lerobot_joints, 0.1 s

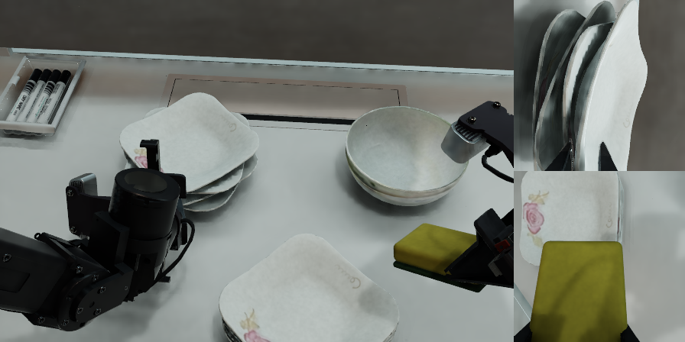R joints 8 82 81 -77 -27 -34, 264 -189 201, 10 48 -87, 73 -64 -26, 47. L joints -35 106 46 33 -31 -105, 431 112 73, 91 -2 -42, 42 1 91, 17. Camera -25 -28 609, 67 5 -74, 8 -100 0
{"right_j1.pos": 8.5, "right_j2.pos": 81.6, "right_j3.pos": 81.1, "right_j4.pos": -76.7, "right_j5.pos": -27.1, "right_j6.pos": -34.5, "right_grip.pos": 54, "left_j1.pos": -35.1, "left_j2.pos": 105.5, "left_j3.pos": 46.0, "left_j4.pos": 33.3, "left_j5.pos": -30.9, "left_j6.pos": -104.5, "left_grip.pos": 19}

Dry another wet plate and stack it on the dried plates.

{"right_j1.pos": 8.5, "right_j2.pos": 81.6, "right_j3.pos": 81.1, "right_j4.pos": -76.7, "right_j5.pos": -27.1, "right_j6.pos": -34.5, "right_grip.pos": 3, "left_j1.pos": -35.2, "left_j2.pos": 107.3, "left_j3.pos": 44.0, "left_j4.pos": 41.5, "left_j5.pos": -31.1, "left_j6.pos": -102.4, "left_grip.pos": 0}
